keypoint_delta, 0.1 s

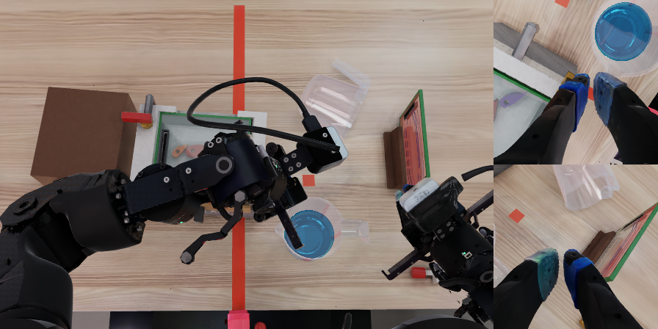R 202 705 179, -32 60 73, 78 -28 57, 4. L 51 712 185, 32 94 15, 42 0 -91, 5. Camera 896, 0 96 29, 100 0 0

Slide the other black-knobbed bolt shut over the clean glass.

R505496505506501501500505495 L500506503496501505499501497
